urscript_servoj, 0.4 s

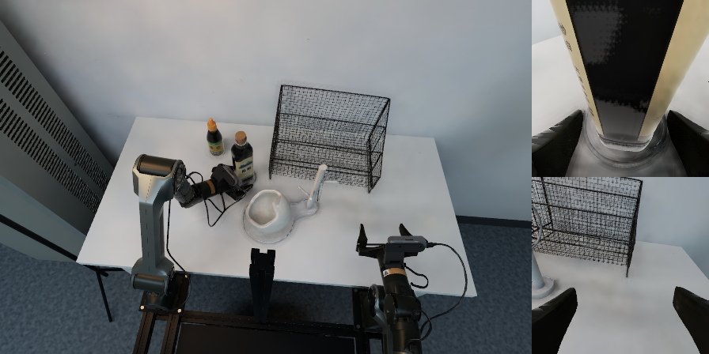R joints -3 -1 4 4 18 -13, 183 -293 149, 95 -1 -30, 4 -99 13, 100. L joints -5 125 -40 48 -60 -10, 393 129 9, 60 -66 -45, -74 -67 0, 87. Camera -148 16 939, 51 3 -86, 8 -100 2
servoj([-0.0518, -0.0202, 0.0678, 0.0727, 0.3108, -0.2230]) # right
rq_move(0) # right
servoj([-0.0821, 2.1895, -0.7003, 0.8398, -1.0491, -0.1827]) # left
rq_move(33) # left

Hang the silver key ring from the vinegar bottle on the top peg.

servoj([-0.1026, 2.0836, -0.7122, 0.8596, -0.9610, -0.2630]) # left
rq_move(48) # left
